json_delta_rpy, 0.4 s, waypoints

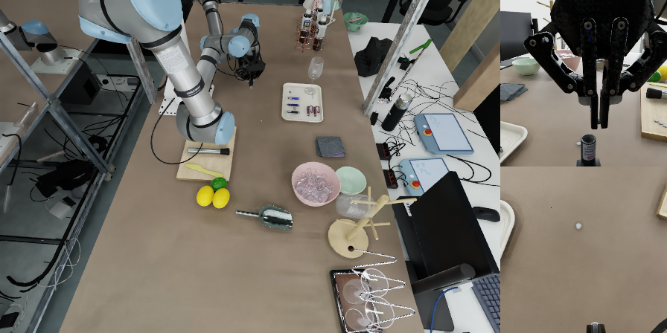R 353 -28 156, 0 -1 -100, -95 -33 0, 7. L 349 22 125, 30 -89 -35, -95 -32 0, 12. Camera 417 -1132 1011, -3 57 -82, 100 6 0

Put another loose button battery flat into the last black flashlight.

{"right": {"position": {"x": -2.3, "y": 46.8, "z": 48.2}, "rotation": {"roll": 0.2, "pitch": -0.1, "yaw": 0.0}, "grip": 0.00}, "left": {"position": {"x": 0.0, "y": -0.1, "z": -0.1}, "grip": 0.00}}
